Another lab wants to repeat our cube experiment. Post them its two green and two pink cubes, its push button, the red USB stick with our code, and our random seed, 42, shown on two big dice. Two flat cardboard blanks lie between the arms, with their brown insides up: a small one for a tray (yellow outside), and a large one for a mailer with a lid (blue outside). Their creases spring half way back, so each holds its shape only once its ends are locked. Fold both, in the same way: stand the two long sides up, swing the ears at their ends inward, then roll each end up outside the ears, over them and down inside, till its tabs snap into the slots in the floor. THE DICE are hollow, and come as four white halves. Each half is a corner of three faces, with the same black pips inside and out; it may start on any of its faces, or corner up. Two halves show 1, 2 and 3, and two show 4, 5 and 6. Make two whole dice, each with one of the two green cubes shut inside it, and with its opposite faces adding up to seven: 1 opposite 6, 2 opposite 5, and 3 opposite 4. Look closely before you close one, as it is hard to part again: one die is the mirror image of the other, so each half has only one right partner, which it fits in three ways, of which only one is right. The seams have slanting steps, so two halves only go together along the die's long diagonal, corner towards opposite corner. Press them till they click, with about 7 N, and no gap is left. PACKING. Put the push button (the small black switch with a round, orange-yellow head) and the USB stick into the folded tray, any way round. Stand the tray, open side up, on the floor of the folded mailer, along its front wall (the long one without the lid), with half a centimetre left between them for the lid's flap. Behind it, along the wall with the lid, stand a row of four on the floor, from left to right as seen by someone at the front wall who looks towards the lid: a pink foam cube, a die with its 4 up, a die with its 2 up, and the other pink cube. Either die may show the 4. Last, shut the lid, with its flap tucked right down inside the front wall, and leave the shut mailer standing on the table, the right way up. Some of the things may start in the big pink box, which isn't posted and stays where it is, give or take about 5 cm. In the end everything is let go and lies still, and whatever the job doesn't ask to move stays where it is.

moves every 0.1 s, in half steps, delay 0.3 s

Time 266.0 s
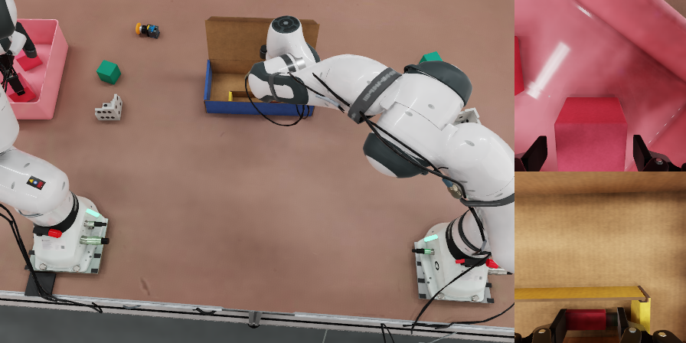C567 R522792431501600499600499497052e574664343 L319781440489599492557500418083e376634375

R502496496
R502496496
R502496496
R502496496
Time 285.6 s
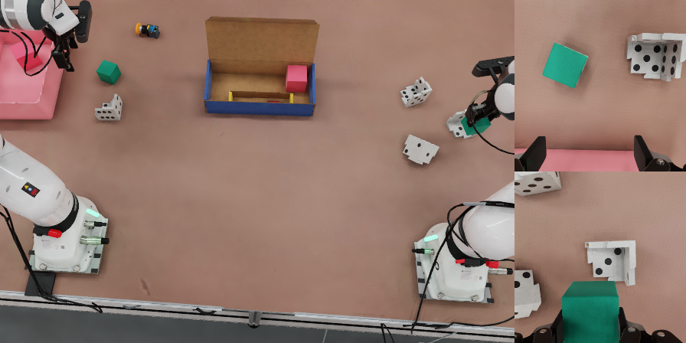C567 R663765399499600501598500520051e665629302 L369761449496600496504496400084e373626353

L329530605498452518500e519566644
L343536607498456516500
L373540609496460514500
Re510504500 L397544611496464514500
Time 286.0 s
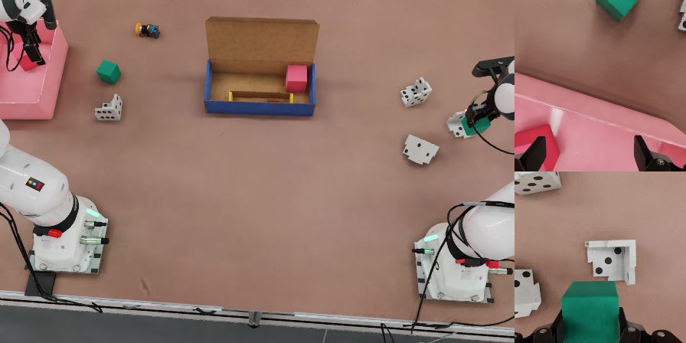C567 R663765399500600500598500520051e665629302 L340763457495600495534498406084e374630364

Re510504500 L433534593498476512500
L459522572498484512500
L474508552498492510500
L482496542500494508500
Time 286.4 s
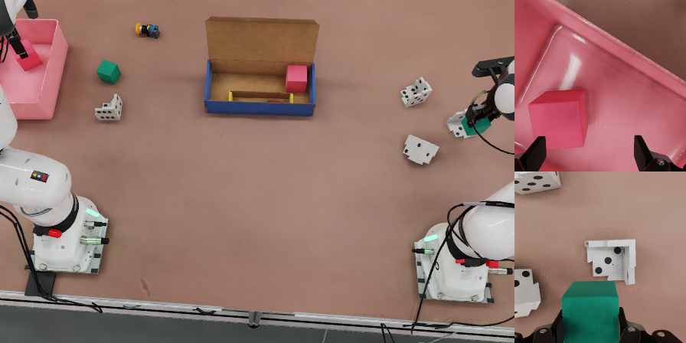C567 R663765398500600500598500520051e665629302 L323768466493600493552498414084e374637379

R502498502 L484490536502494506500
L484490534502494506500
L484494530500496506500
L484498524
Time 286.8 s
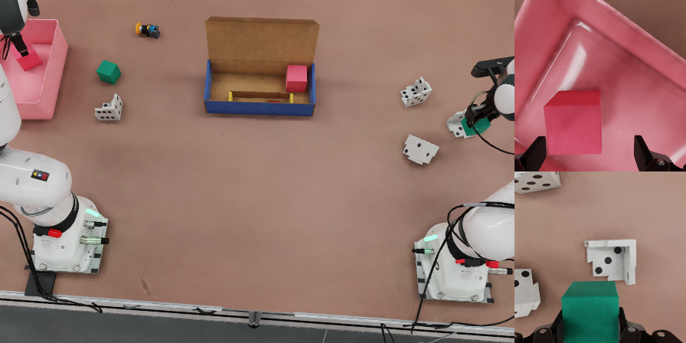C567 R663765399500600500598500520051e666629303 L321771470491599492554498416084e374641385

L488502516
L490502508
L494500500
L498496496
